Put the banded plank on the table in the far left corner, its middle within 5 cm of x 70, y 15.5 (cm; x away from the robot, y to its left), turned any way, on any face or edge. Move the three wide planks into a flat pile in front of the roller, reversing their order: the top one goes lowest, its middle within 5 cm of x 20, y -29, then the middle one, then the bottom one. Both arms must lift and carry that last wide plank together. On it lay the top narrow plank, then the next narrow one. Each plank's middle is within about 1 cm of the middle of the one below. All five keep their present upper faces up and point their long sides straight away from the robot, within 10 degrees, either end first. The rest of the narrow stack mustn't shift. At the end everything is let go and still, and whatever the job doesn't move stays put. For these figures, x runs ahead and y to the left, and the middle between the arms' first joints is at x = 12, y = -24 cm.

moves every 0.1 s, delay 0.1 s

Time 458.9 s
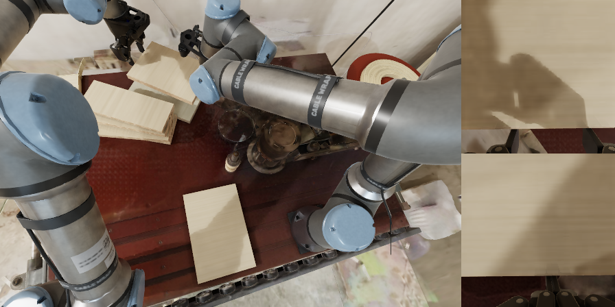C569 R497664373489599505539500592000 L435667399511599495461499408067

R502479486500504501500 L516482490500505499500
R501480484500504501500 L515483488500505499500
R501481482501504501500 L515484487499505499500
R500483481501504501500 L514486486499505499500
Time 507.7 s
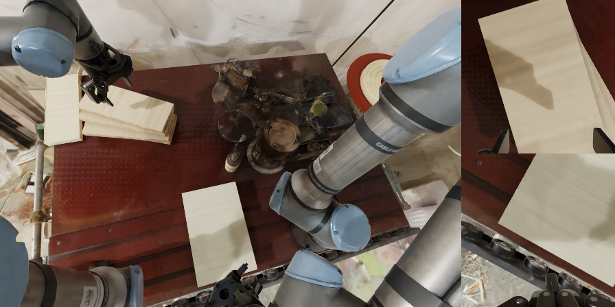C569 R520664214492599509572500569000 L429655352510599494451500413084

L396490521500477500500
L419492513500482499500
L443494508500487499500
L464496504500492499500
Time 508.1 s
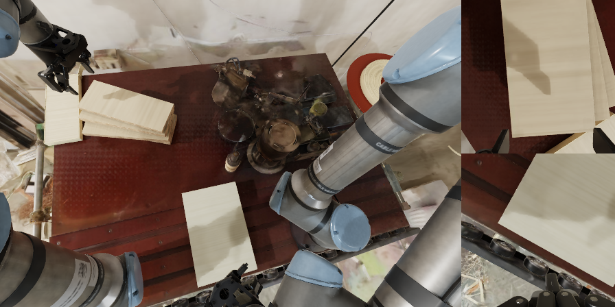C569 R520664214492599509572500569000 L403652357511599496469500405084

L481498502500496500500
L491499501
L496500500
L498500500
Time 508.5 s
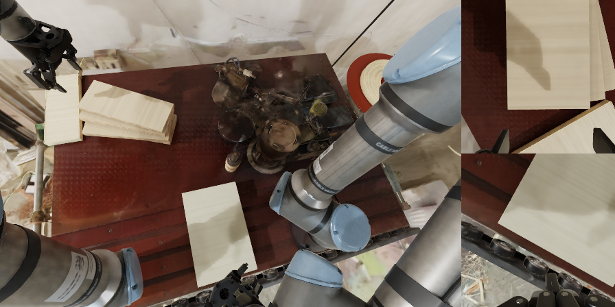C569 R520664214492599509572500569000 L397651358512599497473500404084

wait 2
R499500501
R496499502
R491497505500499500500
R484495508500497499500
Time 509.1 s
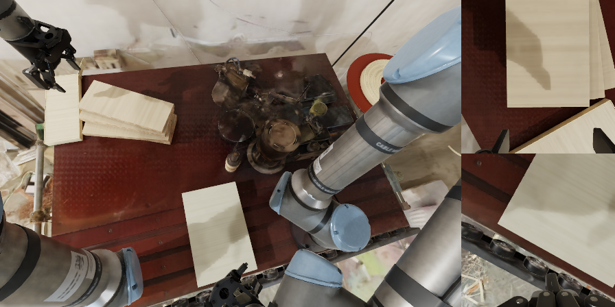C569 R520664214492599509572500569000 L397651358511599497474500404084

R477491511500496499500
R469489516499495498500
R462487521499494498500
R456486527499492498500
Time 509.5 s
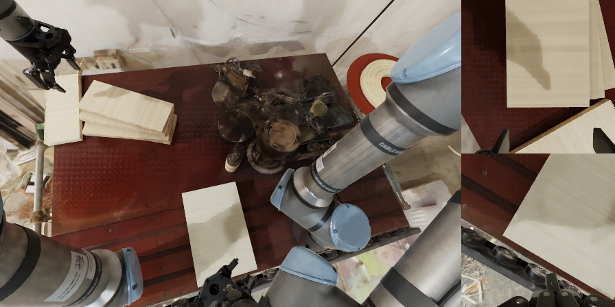C569 R515662217493599509570499571000 L397651358511599497474500404084

R450485534499491498500
R446484542498490498500
R442483550498490499500
R439483559498489499500
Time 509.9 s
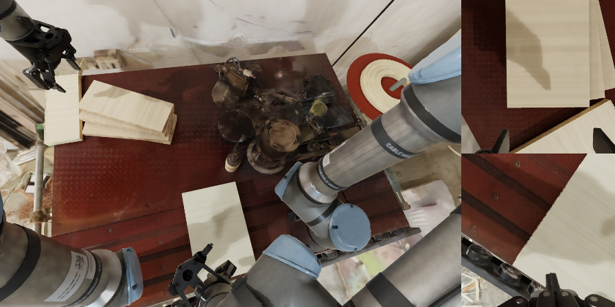C569 R504659225494600507565498576000 L397651358511599497474500404084

R438483568498489499500
R437484578498488499500
R439485587498488500500
R442486596498487500500
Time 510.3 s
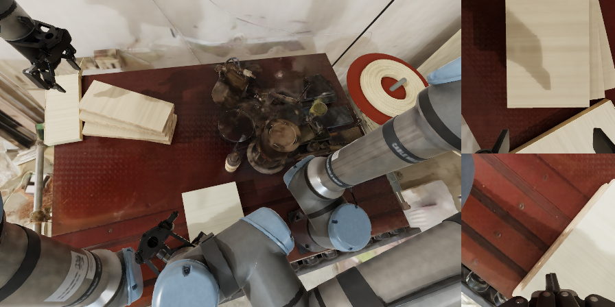C569 R489655240495600505557499582000 L397651358511599497474500404084

R447487604499487501500
R452488611499487502500
R459490616499487502500
R467491620500488502500
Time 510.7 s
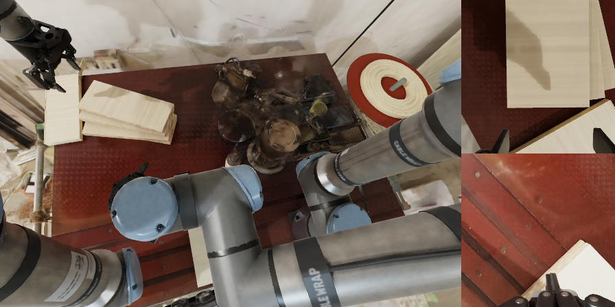C569 R476652264494600503548500588000 L397651358511599497474500404084

R475493622500488502500
R483494622501489503500
R490495620501489503500
R497496615501490503500
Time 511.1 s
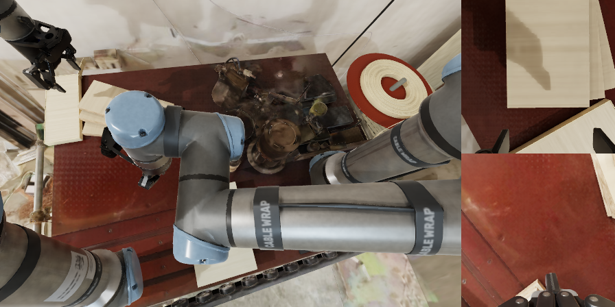C569 R469650293492600502539501592000 L397651358512599497474500404084

R503497608501491502500
R507498599502492502500
R510499588502493502500
R511499575502494502500
